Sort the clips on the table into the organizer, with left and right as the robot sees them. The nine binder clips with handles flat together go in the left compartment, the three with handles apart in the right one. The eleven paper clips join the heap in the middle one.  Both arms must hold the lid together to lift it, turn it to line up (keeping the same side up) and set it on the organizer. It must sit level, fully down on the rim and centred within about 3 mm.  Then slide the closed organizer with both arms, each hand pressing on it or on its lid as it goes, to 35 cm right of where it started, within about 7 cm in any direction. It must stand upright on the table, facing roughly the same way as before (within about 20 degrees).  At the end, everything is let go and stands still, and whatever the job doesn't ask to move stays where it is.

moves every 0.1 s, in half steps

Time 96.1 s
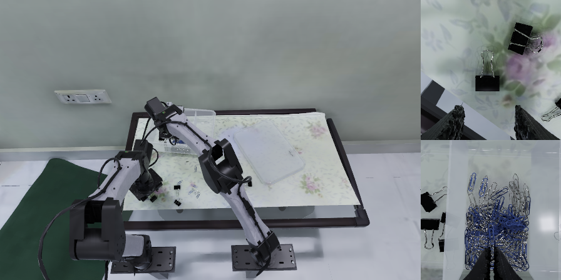C555 R458707408507589545599499488006 L438715344498600499570502572041

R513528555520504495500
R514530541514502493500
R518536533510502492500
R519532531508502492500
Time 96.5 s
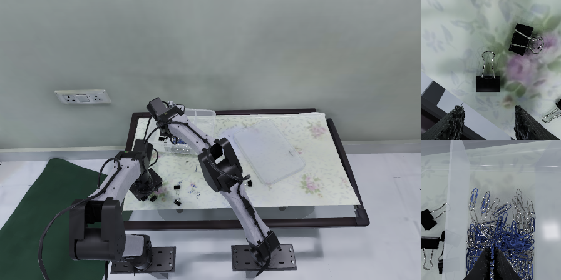C555 R458710412506587549599500487006 L438715344498600499570502572041

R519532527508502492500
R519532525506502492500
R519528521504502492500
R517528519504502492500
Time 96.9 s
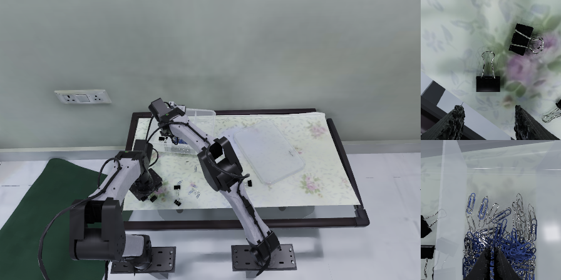C555 R458712414506587549599500487006 L438715344498600499570502572041

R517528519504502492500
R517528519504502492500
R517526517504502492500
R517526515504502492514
